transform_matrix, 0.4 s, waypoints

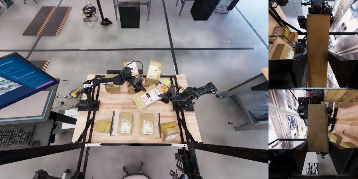R -47 -163 387, -1 100 -3, 1 -3 -100, 48. L -6 -60 385, -72 -69 2, 2 1 100, 48. Camera -302 8 1051, 43 1 -90, 0 -100 -1
right matrix: 1.000 0.012 -0.010 -0.047 0.010 -0.026 1.000 -0.163 0.012 -1.000 -0.026 0.387; gripper: 0.048
left matrix: 0.692 0.020 -0.721 -0.006 -0.722 0.011 -0.692 -0.060 -0.006 1.000 0.022 0.385; gripper: 0.048

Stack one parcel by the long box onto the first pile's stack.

right matrix: 1.000 0.012 -0.010 -0.046 0.010 -0.026 1.000 -0.163 0.011 -1.000 -0.026 0.387; gripper: 0.032
left matrix: 0.692 0.019 -0.722 -0.006 -0.722 0.012 -0.692 -0.060 -0.005 1.000 0.022 0.385; gripper: 0.032
